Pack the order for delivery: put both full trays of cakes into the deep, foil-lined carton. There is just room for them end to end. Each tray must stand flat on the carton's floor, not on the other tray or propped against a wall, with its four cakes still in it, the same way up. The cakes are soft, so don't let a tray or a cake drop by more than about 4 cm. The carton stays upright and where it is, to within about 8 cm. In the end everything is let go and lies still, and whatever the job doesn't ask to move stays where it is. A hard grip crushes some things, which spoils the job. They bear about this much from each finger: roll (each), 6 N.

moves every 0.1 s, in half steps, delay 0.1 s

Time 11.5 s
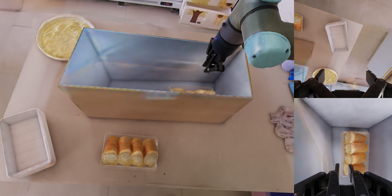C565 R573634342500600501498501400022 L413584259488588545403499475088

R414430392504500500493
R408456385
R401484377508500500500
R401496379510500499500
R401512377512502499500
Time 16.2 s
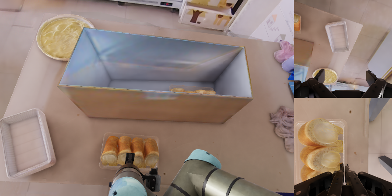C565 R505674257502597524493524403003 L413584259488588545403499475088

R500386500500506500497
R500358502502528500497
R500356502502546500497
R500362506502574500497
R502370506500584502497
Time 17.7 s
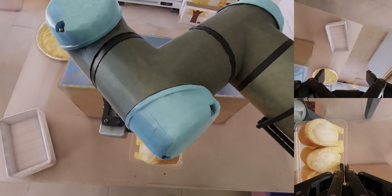C565 R509613286524597495405524521003 L413584259488588545403499475088

R514508617498598500497
R514508615500598498497
R514510615500598498497
R512510616498598500497
R512508620498596500497
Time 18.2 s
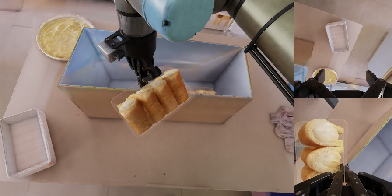C565 R513614312514597480447524581003 L413584259488588545403499475088

R513508621498596500497
R515506625500572500497
R515506627500550500497
R514504601500522500497
R510506572498510500497
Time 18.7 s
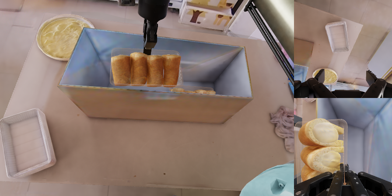C565 R515615340500597476499524597003 L413584259488588545403499475088

R504504530
R501504514
hold
hold
R504518498502500500497
R508534498504500500497
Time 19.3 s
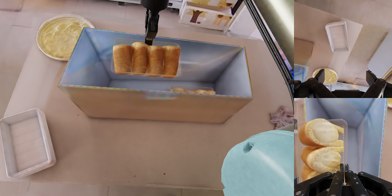C565 R516616347500597475501525597003 L413584259488588545403499475088

R514574493510500499497
R516598493516500499497
R511632489520500499497
R506642492522500499497
R500650492522500501497
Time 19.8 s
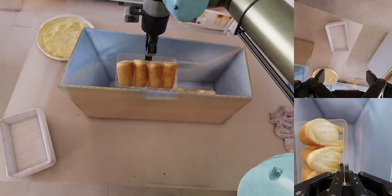C565 R519636345500599485502515599003 L413584259488588545403499475088

R500650492522500501497
R500632492520500501497
R500616492516500499497
R502580496510500499497
R500554496
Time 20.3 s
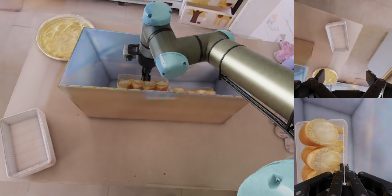C565 R519666344500600501501499600003 L413584259488588545403499475088

R500532498
R500532498
R500530498
R500528498
R502520496498500498514
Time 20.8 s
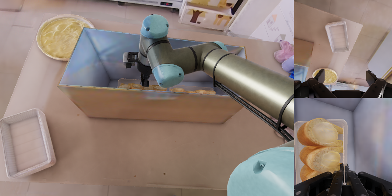C565 R518674344500600502501498600004 L413584259488588545403499475088

R502514496498500498508
R502506496498500498507
hold
hold
hold
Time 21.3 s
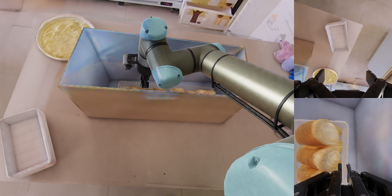C565 R519676344500600501501499600011 L413584259488588545403499475088

R500490498
R500480498
R500448500
R498424502
R498388502
R500368500
R500350502502500502540
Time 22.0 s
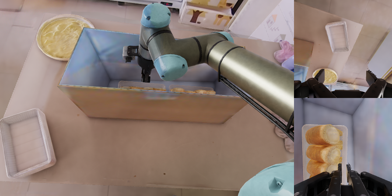C565 R519661344501600501501499600011 L413584259488588545403499475088

R500348500502500502540
R500348502502500500540
R502348500500500500540
R500362502500500500540
R500372500500500502536
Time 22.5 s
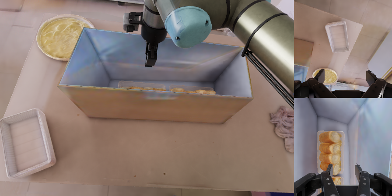C565 R519628344500600501501499600058 L413584259488588545403499475088

R500408500502500500523
R502434500502500500510
R502472500
R500484500
R500496498
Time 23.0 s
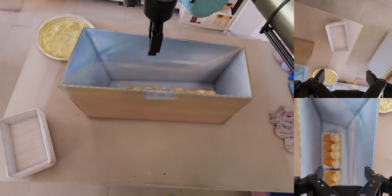C565 R518612344500600502501498600088 L413584259488588545403499475088

R500496498
hold
hold
hold
hold
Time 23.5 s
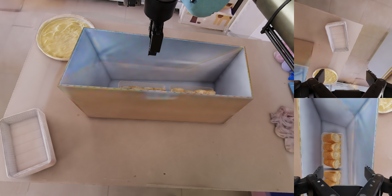C565 R518612344500600502501498600088 L413584259488588545403499475088

hold
hold
hold
hold
hold
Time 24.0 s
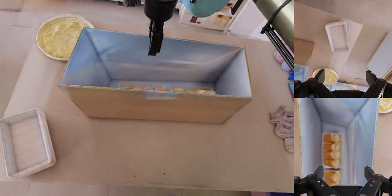C565 R518612344500600502501498600088 L413584259488588545403499475088

hold
hold
hold
hold
hold
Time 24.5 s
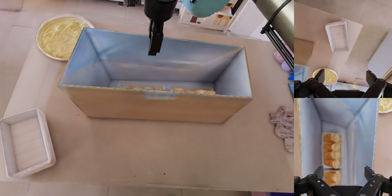C565 R518612344500600502501498600088 L413584259488588545403499475088

done
